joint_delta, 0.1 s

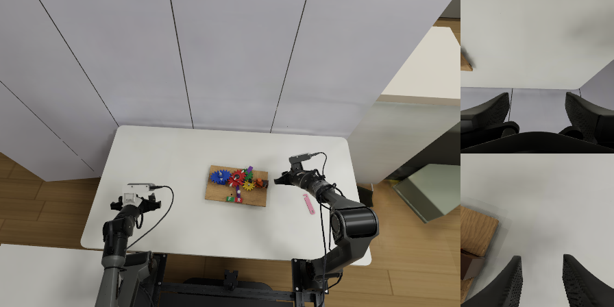R joints 11 96 -43 34 7 -43, 374 -237 95, 54 16 -82, 28 -96 0, 33. L joints 12 42 -24 -8 34 12, 220 325 190, 69 4 -72, -6 100 1, 71. Camera -95 6 1091, 49 0 -87, 3 -100 1

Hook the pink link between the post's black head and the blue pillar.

R450475515486554490501 L500500500500500500501
